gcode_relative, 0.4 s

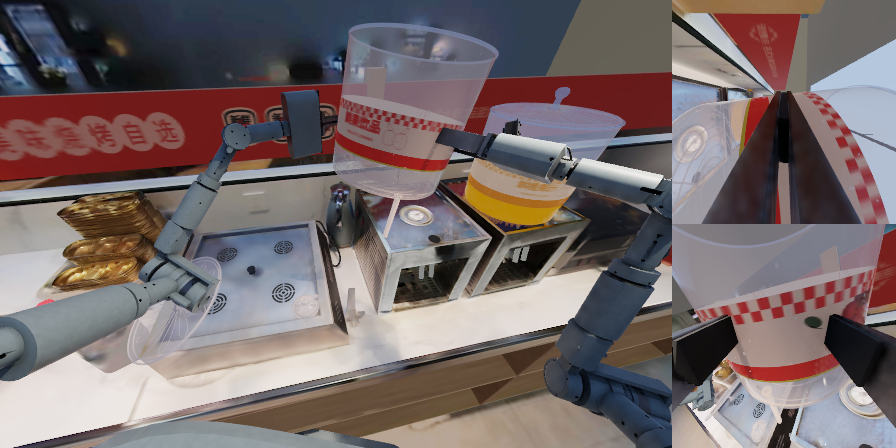R 578 -159 596, 67 75 -1, 68 -61 -40, 85. L 763 87 591, 61 -79 1, -1 1 100, 0. Base. Head 9 38. Camera 70 10 755, 78 12 -62, 15 -99 -1

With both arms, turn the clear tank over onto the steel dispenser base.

T1 G91 G1 X7.1 Y-19.7 Z0.5 A-1.8 B-1.7 C-0.4 S83.9
T2 G91 G1 X5.4 Y-19.2 Z-3.5 A0.0 B0.2 C1.8 S0.0
